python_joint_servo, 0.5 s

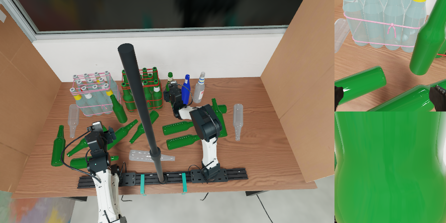R joints 25 113 62 36 15 3, 519 -69 170, 96 13 -24, 14 -99 3, 66. L joints 16 20 26 -32 -1 -1, 215 319 212, 86 28 -43, 30 -95 -1, 90. Camera -200 -23 1008, 55 -1 -84, -4 -100 -1
right.servo_j([0.430, 1.970, 1.082, 0.625, 0.261, 0.059])
right.gripper.move(0.066)
left.servo_j([0.274, 0.342, 0.447, -0.555, -0.025, -0.012])
left.gripper.move(0.090)

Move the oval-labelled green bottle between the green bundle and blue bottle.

right.servo_j([0.425, 2.098, 1.073, 0.736, 0.275, 0.093])
right.gripper.move(0.025)
left.gripper.move(0.091)
